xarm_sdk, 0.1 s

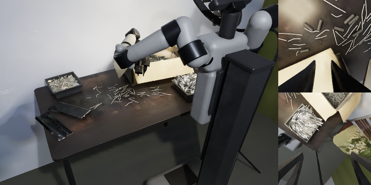R 281 -243 448, 31 1 -95, 64 -74 20, 89. L 419 143 139, 8 -2 -100, 58 81 3, 27. Camera -582 678 814, 72 -38 -58, -46 -89 0
right.set_servo_cartesian([281.5, -243.2, 448.4, 168.2, -13.6, 43.4])
right.set_gripper_position(842)
left.set_servo_cartesian([419.4, 143.1, 139.2, 178.4, 4.3, 144.3])
left.set_gripper_position(258)

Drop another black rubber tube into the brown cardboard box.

left.set_servo_cartesian([391.8, 158.9, 86.5, 179.6, 1.2, 139.1])
left.set_gripper_position(262)
